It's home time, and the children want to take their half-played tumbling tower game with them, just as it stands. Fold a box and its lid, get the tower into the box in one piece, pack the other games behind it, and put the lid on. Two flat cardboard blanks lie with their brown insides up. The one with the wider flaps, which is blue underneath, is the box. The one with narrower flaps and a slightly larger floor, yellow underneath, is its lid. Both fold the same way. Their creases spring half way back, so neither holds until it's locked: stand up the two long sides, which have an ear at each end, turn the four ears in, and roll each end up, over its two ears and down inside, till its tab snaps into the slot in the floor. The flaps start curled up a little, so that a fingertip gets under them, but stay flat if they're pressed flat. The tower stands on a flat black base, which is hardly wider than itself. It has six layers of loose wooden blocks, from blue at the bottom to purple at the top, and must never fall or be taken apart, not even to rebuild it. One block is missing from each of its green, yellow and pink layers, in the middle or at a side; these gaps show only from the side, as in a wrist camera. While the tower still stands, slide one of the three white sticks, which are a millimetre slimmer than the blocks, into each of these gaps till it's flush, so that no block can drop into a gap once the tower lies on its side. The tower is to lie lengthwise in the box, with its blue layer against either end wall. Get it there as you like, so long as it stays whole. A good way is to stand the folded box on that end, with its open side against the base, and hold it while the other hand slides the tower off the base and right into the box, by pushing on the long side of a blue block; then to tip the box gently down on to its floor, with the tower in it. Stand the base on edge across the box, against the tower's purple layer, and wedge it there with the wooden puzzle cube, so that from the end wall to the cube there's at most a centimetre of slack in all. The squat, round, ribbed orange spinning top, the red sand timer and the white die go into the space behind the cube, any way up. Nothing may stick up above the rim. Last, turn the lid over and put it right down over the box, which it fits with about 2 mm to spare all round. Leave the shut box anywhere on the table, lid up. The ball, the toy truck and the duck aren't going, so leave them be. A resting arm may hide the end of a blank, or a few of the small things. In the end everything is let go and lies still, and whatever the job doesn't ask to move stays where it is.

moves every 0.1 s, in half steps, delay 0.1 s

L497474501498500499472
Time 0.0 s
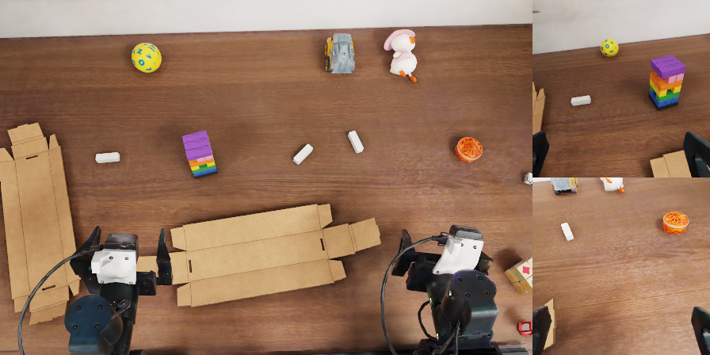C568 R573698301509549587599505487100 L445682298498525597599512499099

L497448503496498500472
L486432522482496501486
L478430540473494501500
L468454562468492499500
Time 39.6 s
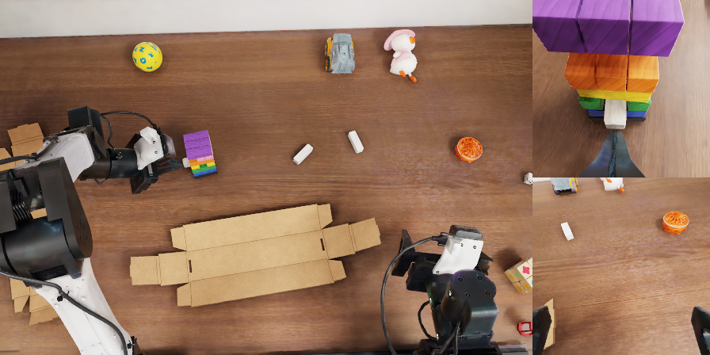C568 R573698301509549587599505487100 L456717340578558523527502404000

L509500504
L508500501
L507498503
L505498502
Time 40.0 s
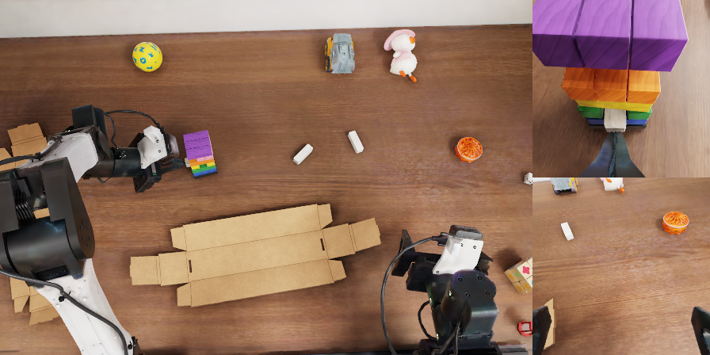C568 R573698301509549587599505487100 L457717341578558523527502404000

hold
hold
hold
hold
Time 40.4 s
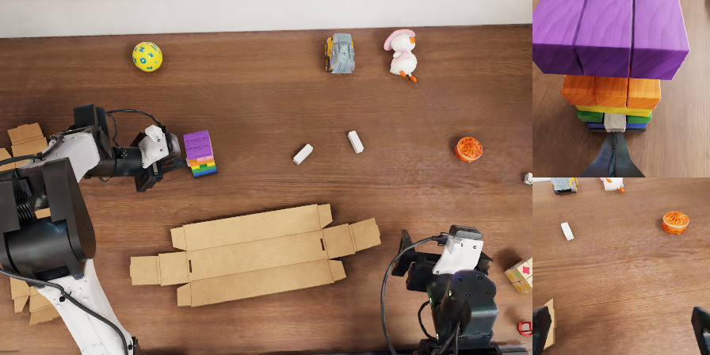C568 R573698301509549587599505487100 L458716341578558523527501404000

L502500501
L504498502
L506498501
L506498501
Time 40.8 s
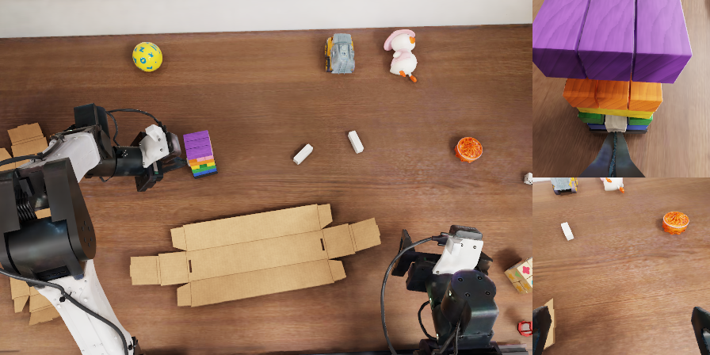C568 R573698301509549587599505487100 L458716341578558523527502404000

L506500501
L505500502
hold
hold
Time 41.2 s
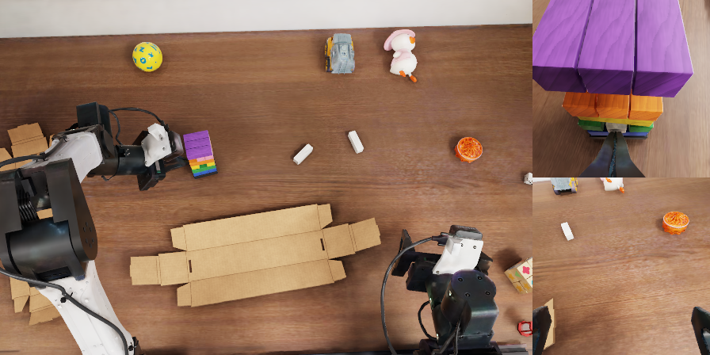C568 R573698301509549587599505487100 L460716342578558523527502404000

hold
hold
L475498493500500500540
L448494488500500500540
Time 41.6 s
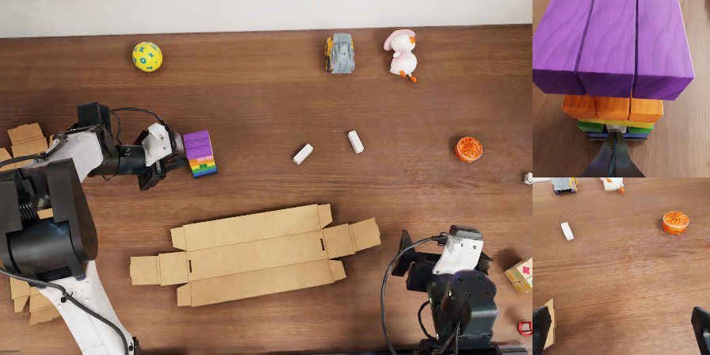C568 R573698301509549587599505487100 L460716342578558523527501404008

L443460496500500504523
L442428518506500511500
L478394534508502517500
L507376538509502519500
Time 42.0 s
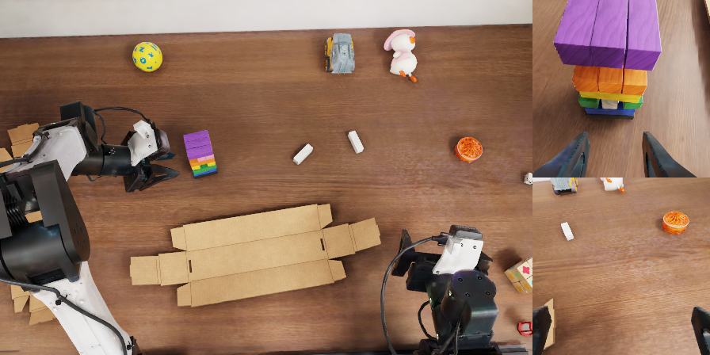C568 R573698301509549587599505487100 L454710339578560519528495404039

L527370534505498522500
L545374522499494522500
L561390516497486523500
L570402514494480524500
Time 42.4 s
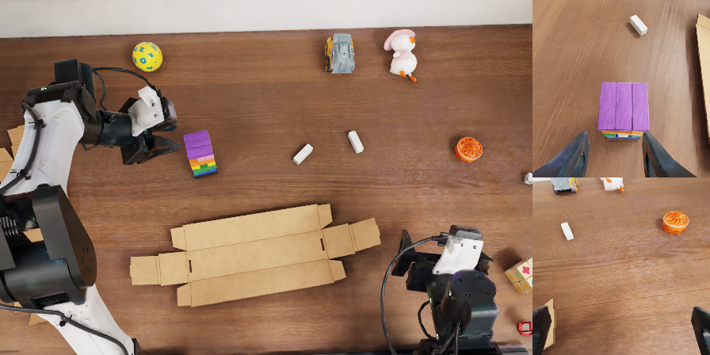C568 R573698301509549587599505487100 L460688343572566521527502404039

L577436514493474521500
L573462519495468517500
L565482520496464514500
L535502509489470510500
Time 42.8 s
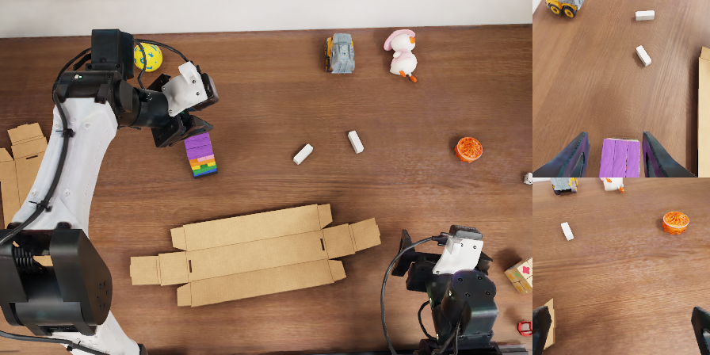C568 R573698301509549587599505487100 L476675346564571529533509406039

L535518509489468506500
L545526518497466503500
L563528515498466499500
L542522503493472501500
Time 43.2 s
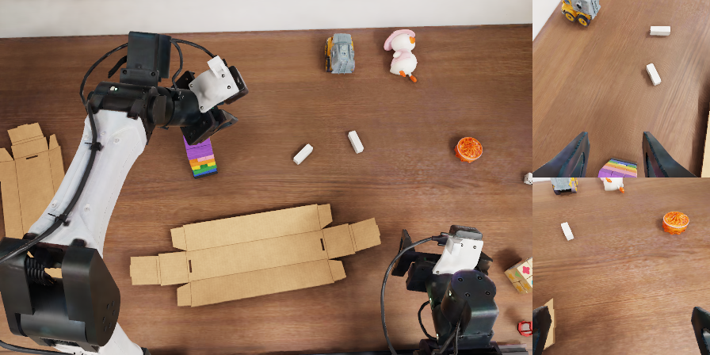C568 R573698301509549587599505487100 L487675348560570539544511411039

L534532506495472498500
L539542515500470496500
L553552513500470491500
L535546505494476495500
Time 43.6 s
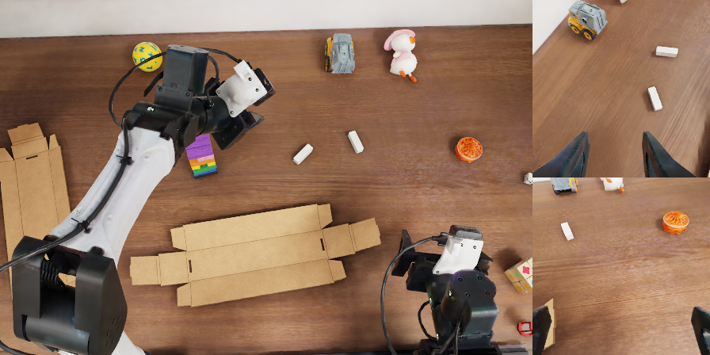C568 R573698301509549587599505487100 L497678350559566547553512416039

L525556502492476494500
L525568509496474494500
L535588500495476491500
L521580498491480496500
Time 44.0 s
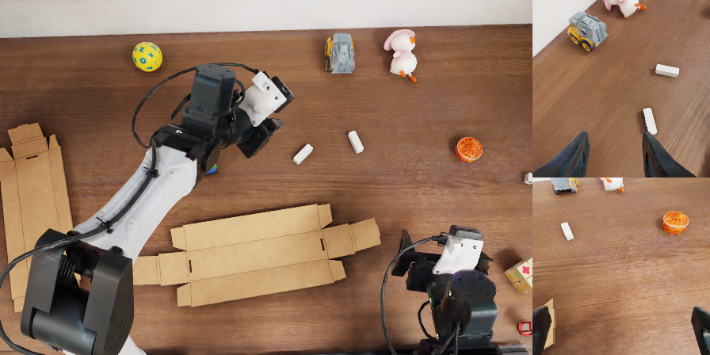C568 R573698301509549587599505487100 L507683350560558556562511422039

L514594493488480497500
L514604493489480495500
L520618485489480495500
L508606486485484500500
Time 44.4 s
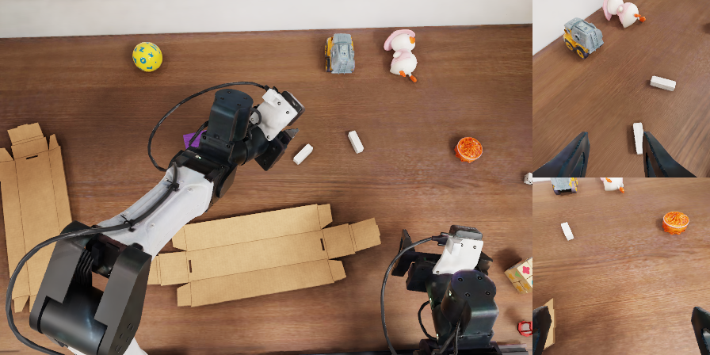C568 R573698301509549587599505487100 L511689348561552560566508425039

L500594489485484500500
L496578494492486499500
L498580490491486500500
L497584488488488503500
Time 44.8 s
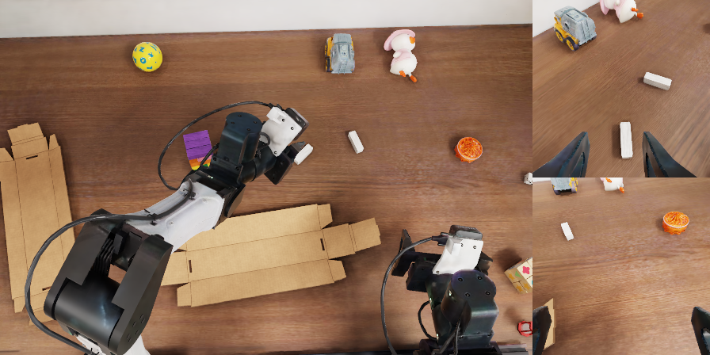C568 R573698301509549587599505487100 L514697346561549562569504428039

L495574491489490504500
L490566498491490505500
L488564501490492507500
L488566501490492507500
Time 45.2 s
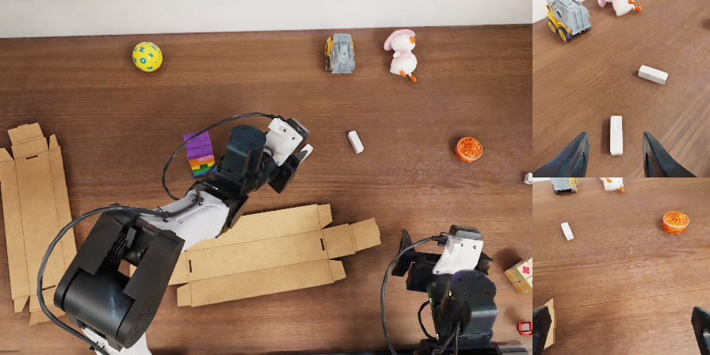C568 R573698301509549587599505487100 L515702344561549562571502429039

L488564501492494508500
L488564501491494509500
L488560501491494509500
L488552501492494508500
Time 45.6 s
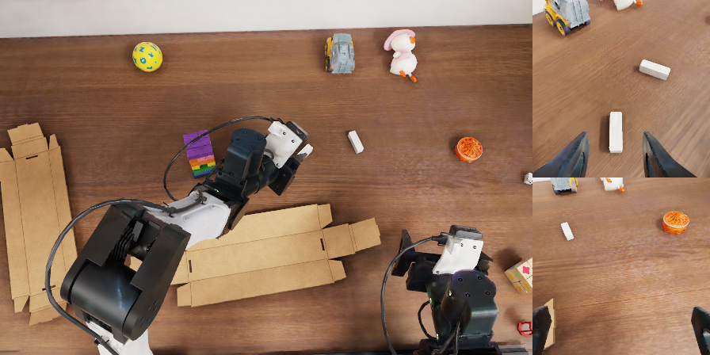C568 R573698301509549587599505487100 L515705344561549562571501430039

L488548501494494508500
L489546500494494508500
L489546500494494508500
L489546500492494508500
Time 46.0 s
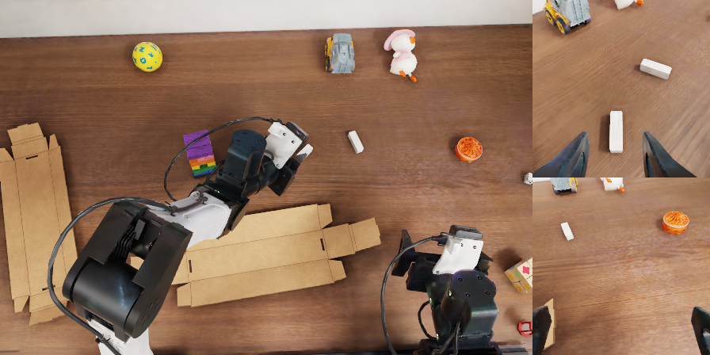C568 R573698301509549587599505487100 L515705344561549562571501430039

L488546501492494508500
L488538501492496508500
L493520501498498505500
L495508502
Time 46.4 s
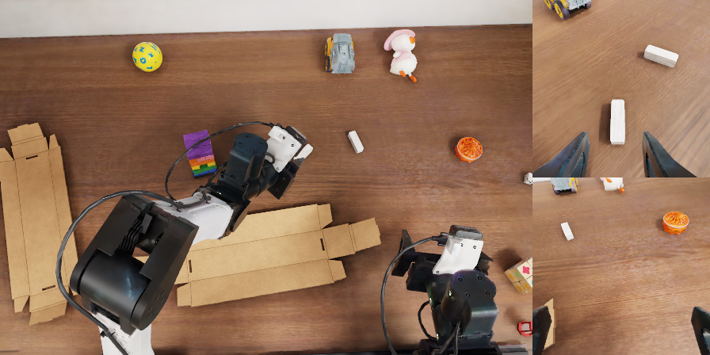C568 R573698301509549587599505487100 L514711344558552562572501431039

L497504501
L497504501
hold
hold
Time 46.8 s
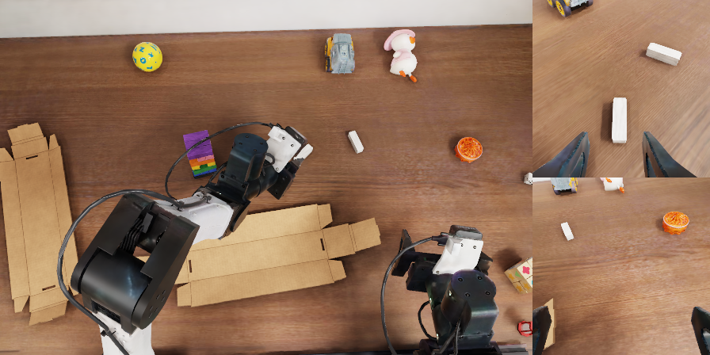C568 R573698301509549587599505487100 L514711344558553562573501431039

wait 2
L505516504
L511530509
L510526511
L514516513
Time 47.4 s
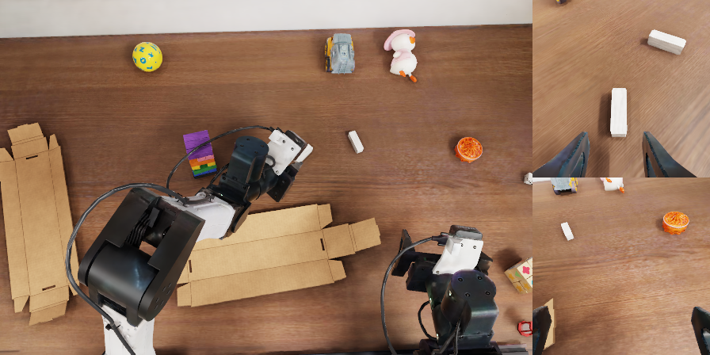C568 R573698301509549587599505487100 L514717343557556561573501431039

L519500517507500494500
L519502517507500494500
L519500517506500496500
L521492518507500494500
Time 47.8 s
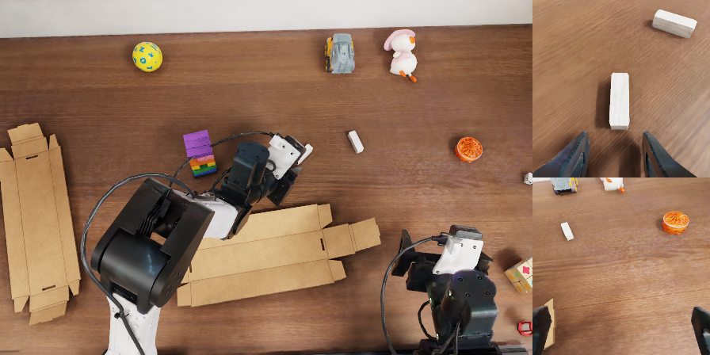C568 R573698301509549587599505487100 L514722344556556560573501431039

L521490518507500494500
L518494514506500496500
L517500512504500495500
L516502509
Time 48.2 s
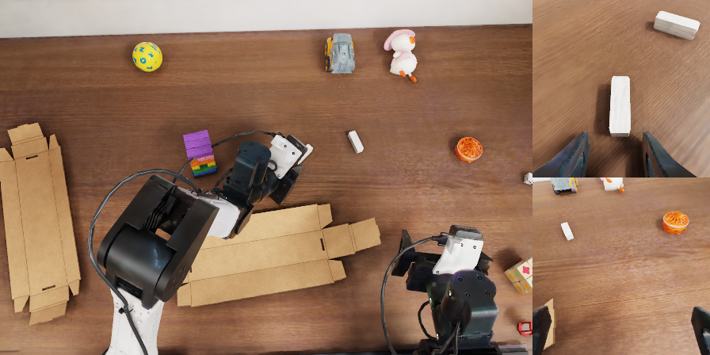C568 R573698301509549587599505487100 L515722345557555562573502431039

L513502506
L512502503
L510502502
L510502502
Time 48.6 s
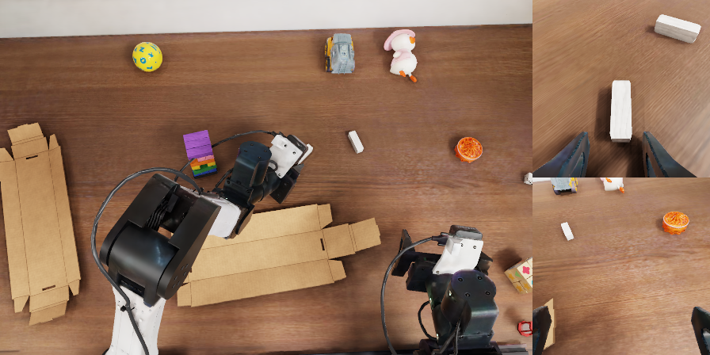C568 R573698301509549587599505487100 L515722346557553562573502431039

L510502502
L510502502
L506502501
L503502499
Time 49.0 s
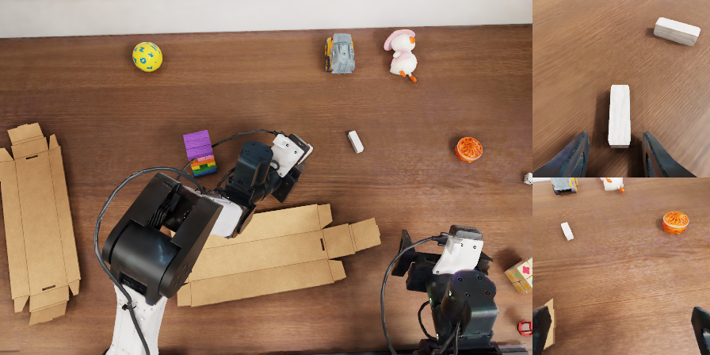C568 R573698301509549587599505487100 L516722346557553563573502431039

hold
L501502498498500499495
L501502498500500500495
L501502498500500500492
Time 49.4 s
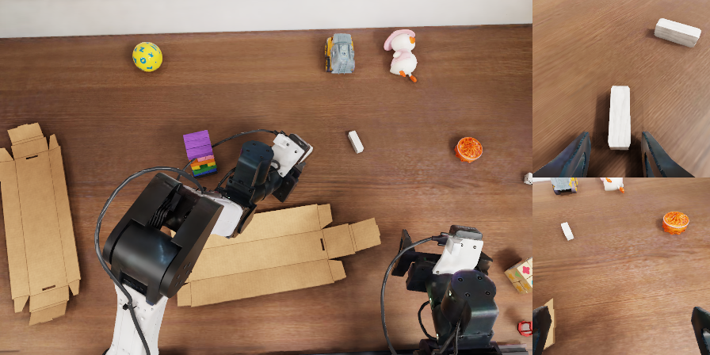C568 R573698301509549587599505487100 L516722346557553563573502432037

L502502496500500500492
L502502496498502499492
L502502496498502499492
L502502496498502499492
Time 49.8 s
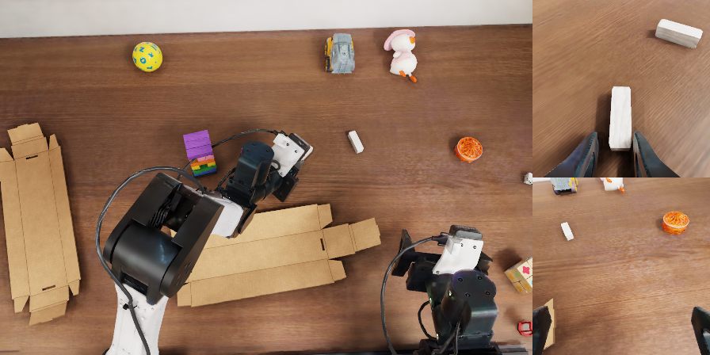C568 R573698301509549587599505487100 L516722347557552563573502432025

L502502496500502500492
L500502496499502502492
L500502496497502501492
L500502496500502500494
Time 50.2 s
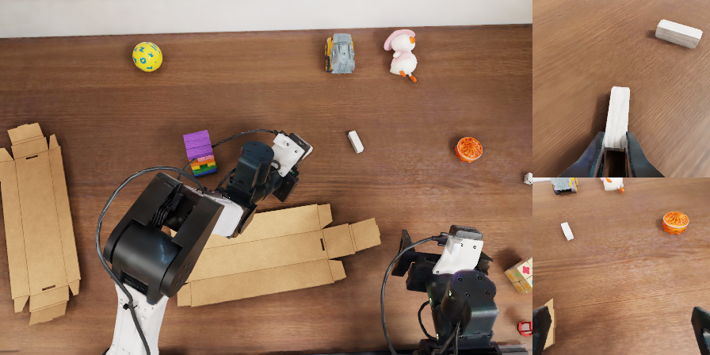C568 R573698301509549587599505487100 L516722347557552563573502432014

L500502496500502500494
L500502496497502501495
L500502496497502501495
L499502497500502500506
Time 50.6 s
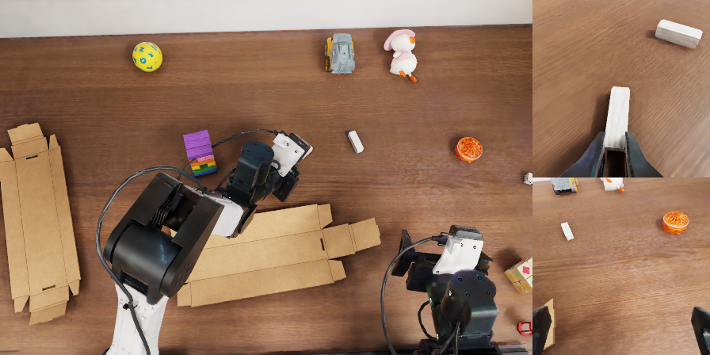C568 R573698301509549587599505487100 L516722347557552563573502432014

hold
hold
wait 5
L497480497497500501500
L496458494
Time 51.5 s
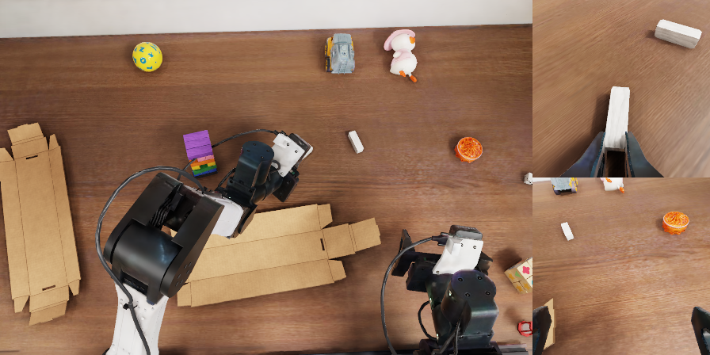C568 R573698301509549587599505487100 L516722347557553563573502432014

L482444486495486502500
L471436483496470500500
L454430480498456499500
L443424486501446498500
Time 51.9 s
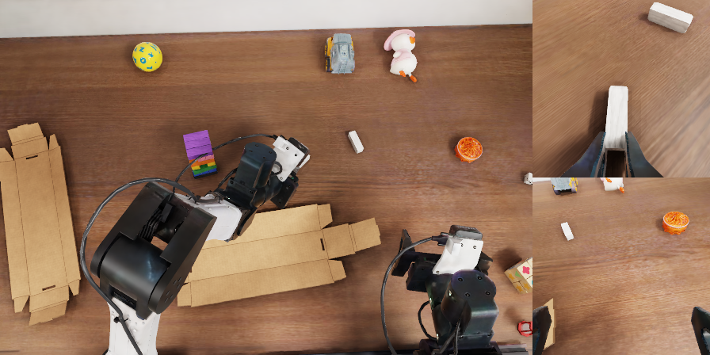C568 R573698301509549587599505487100 L514721340553561559576498435014

L432422490505442498500
L427424492509438500500
L421434487511436500500
L416442482513436499500
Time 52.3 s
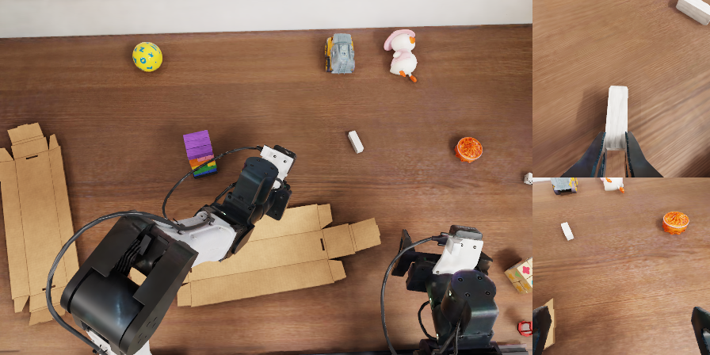C568 R573698301509549587599505487100 L506717333536567565589498454014

L410448480516436498500
L405454477518434499500
L404458475521436498500
L404460475523436497500
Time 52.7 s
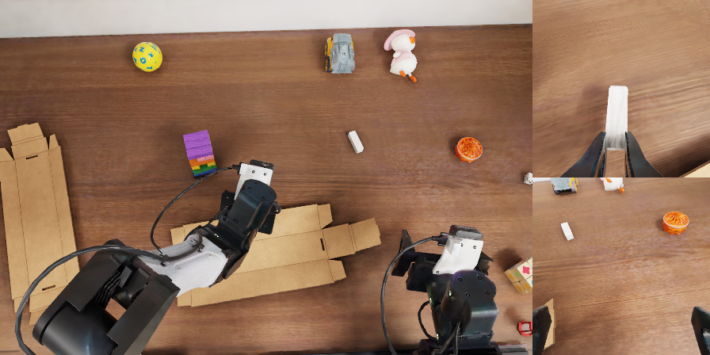C568 R573698301509549587599505487100 L495716326515568572598501478014

L426458489523450497500
L430458491525454498500
L432460490527456499500
L433460488525458498500
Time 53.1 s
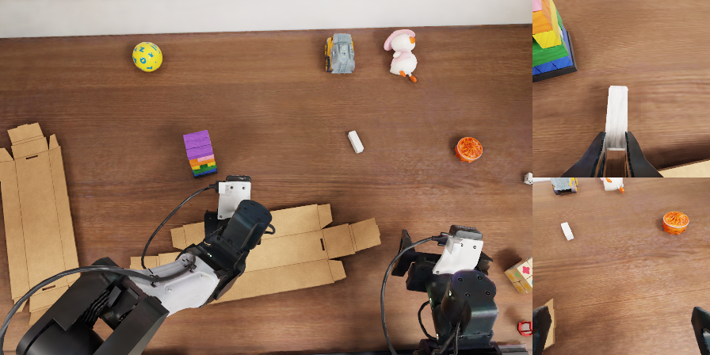C568 R573698301509549587599505487100 L484716320499565576600503499014

L438458501528462497500
L445454511527466494500
L450458513526470496500
L459456514523476497500
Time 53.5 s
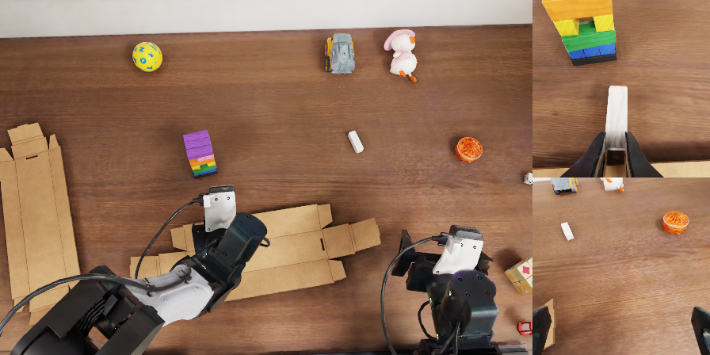C568 R573698301509549587599505487100 L477717317488561578599504512014

L469458521521480496500
L473458527519484496500
L475460532517486497500
L476462533516488498500
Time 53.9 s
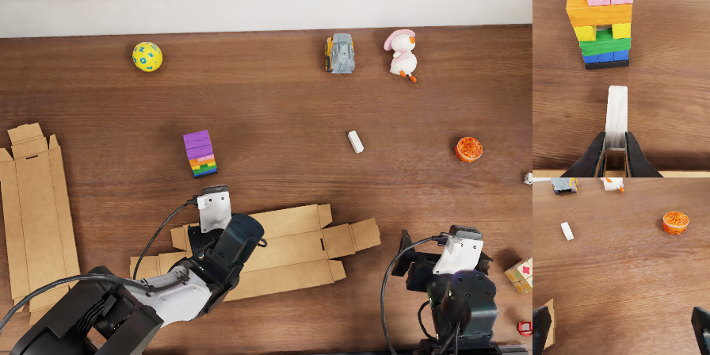C568 R573698301509549587599505487100 L475716318484559579598503517014

L482464536516490498500
L487466534514492498500
L490468528512494499500
L495468526512494499500
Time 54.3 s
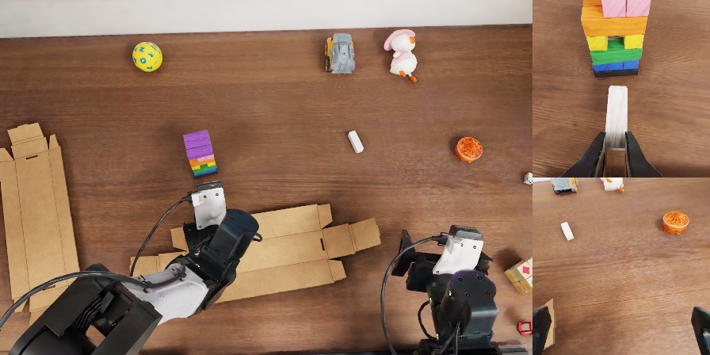C568 R573698301509549587599505487100 L473715319482558580598502520014

L495466526513494499500
L495466526513494499500
L495466526513494499500
L495470522512494499500
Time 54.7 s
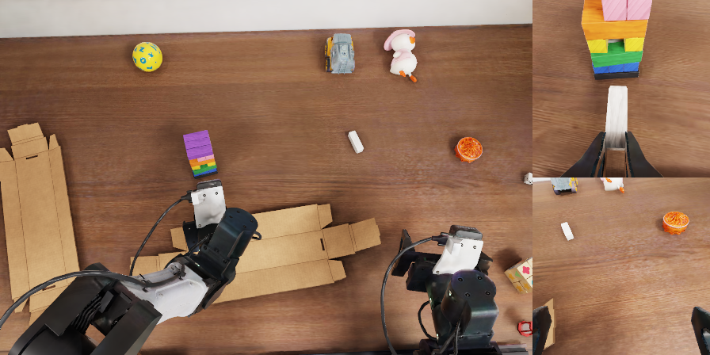C568 R573698301509549587599505487100 L473714320483557580598502520014

L496476514509496500500
L496482509506496501500
L498486505
L498488504
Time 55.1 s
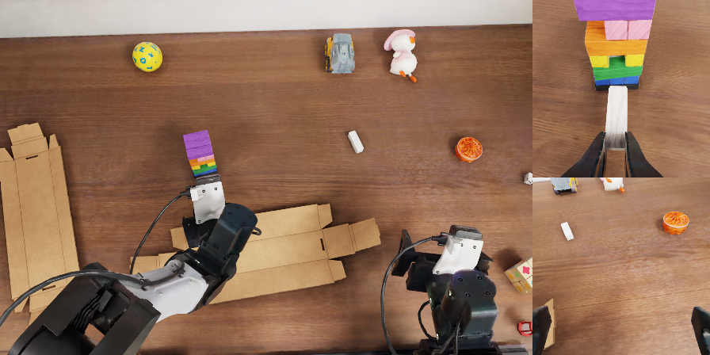C568 R573698301509549587599505487100 L472713322481555581598502521014

L499492502
L500494500
hold
hold
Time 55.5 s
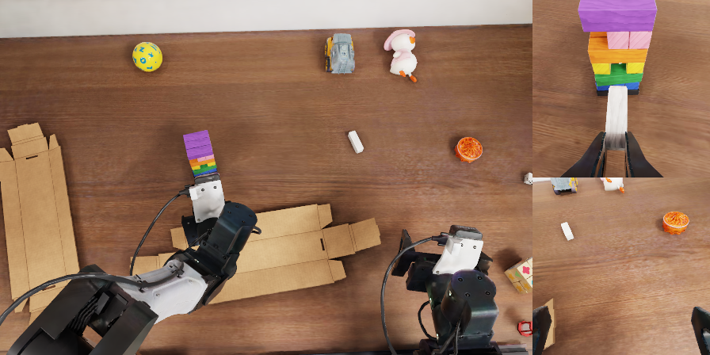C568 R573698301509549587599505487100 L472711323480554582597501522014

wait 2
L500504504500498500500
L500504509500494500500
L502506514500490500500
L500510515500486500500
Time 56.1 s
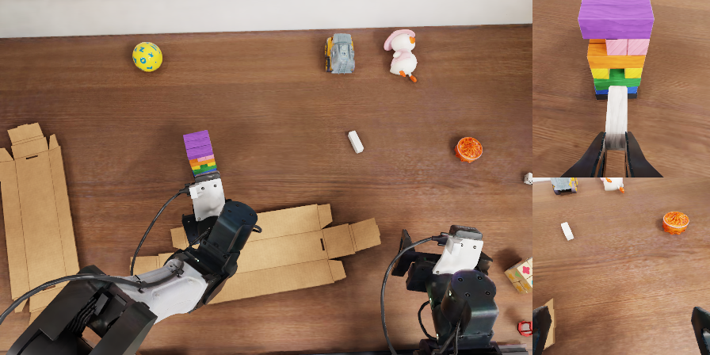C568 R573698301509549587599505487100 L473710324480552583597500523014

L496520505495490502500
L495522498495494502500
L497520497495496502500
L497520497495496502500
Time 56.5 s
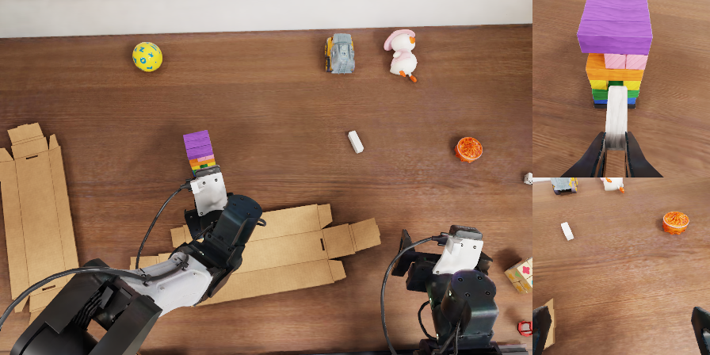C568 R573698301509549587599505487100 L473709326477551583596500527014

L497520497495498502500
L498520495495498502500
L498518495
L500510496
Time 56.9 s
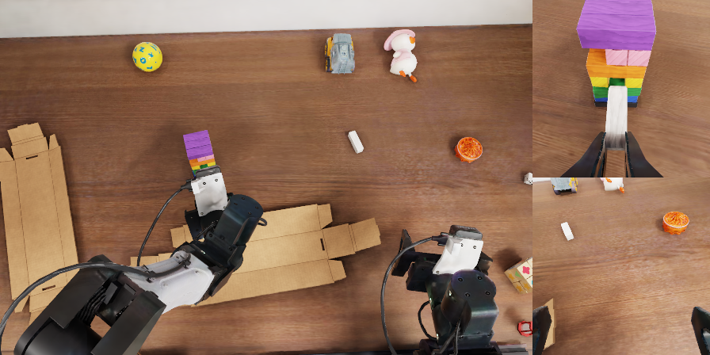C568 R573698301509549587599505487100 L472711326476552582596501528014

L501506498
hold
hold
hold
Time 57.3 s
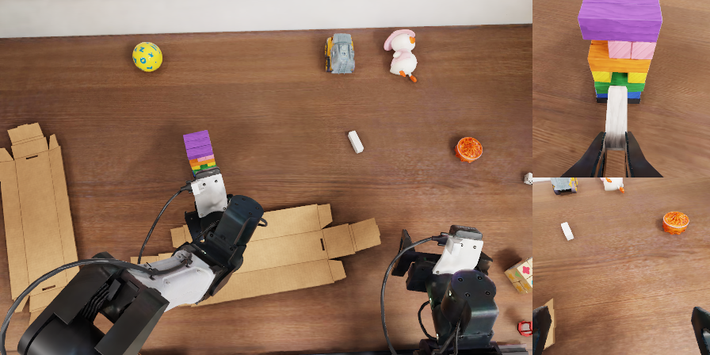C568 R573698301509549587599505487100 L472712325475553581596501529014

hold
L500498504
L499498508
L500498511
L497498512
L498500510
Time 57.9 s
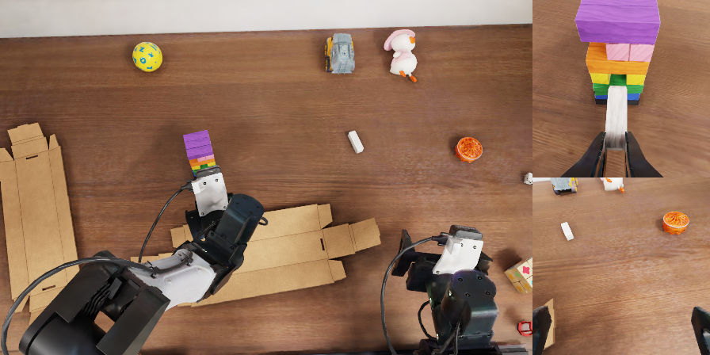C568 R573698301509549587599505487100 L472711326475553581596501529014

L499500506
L500500504
L502498505
L502498505
L502498505
L503498503
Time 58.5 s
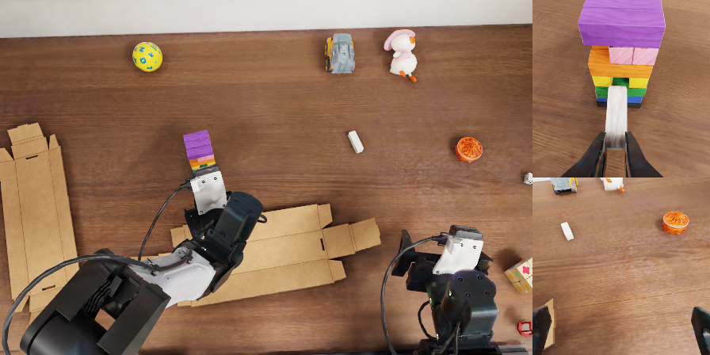C568 R573698301509549587599505487100 L472711327474553581596501530014

hold
hold
hold
hold
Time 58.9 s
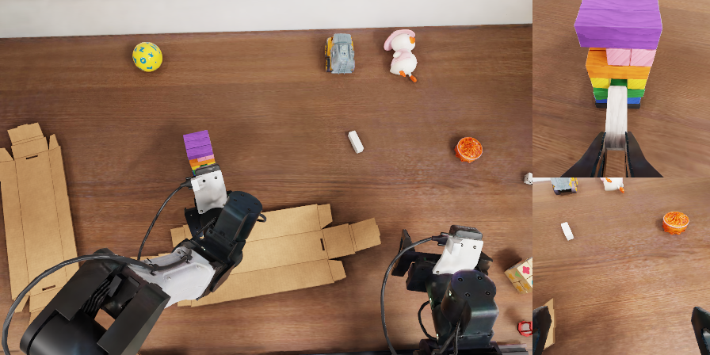C568 R573698301509549587599505487100 L472712327475553581596501528014

hold
L499498502
L498498504
hold
hold
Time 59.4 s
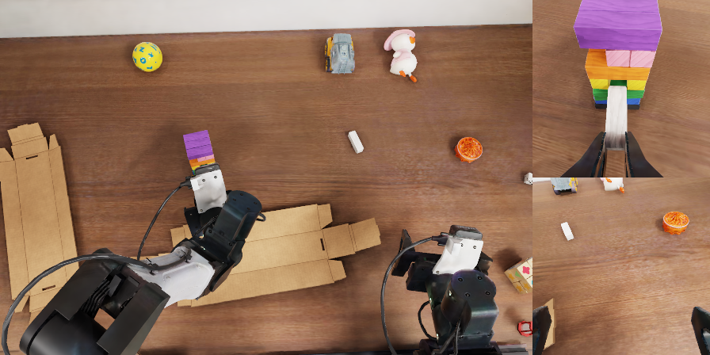C568 R573698301509549587599505487100 L472711327475553581596501528014

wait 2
L498500504
L499500508
L498502510
L498504510
L498506505
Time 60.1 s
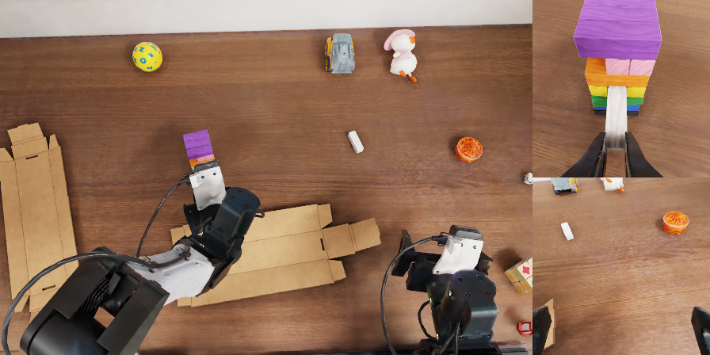C568 R573698301509549587599505487100 L472711329476553582596500529014

L498504504
hold
hold
hold
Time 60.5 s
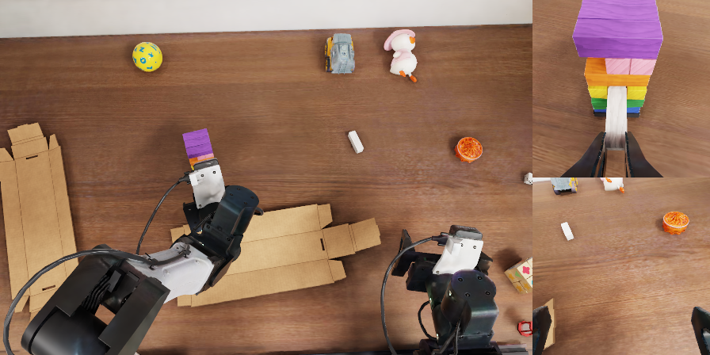C568 R573698301509549587599505487100 L471711330476553581596501528014

L502502495498502499500
L504502491
L506502487
L505502485
L504502482
L504502480
L506502472
L505502465
L501500463
L497498463
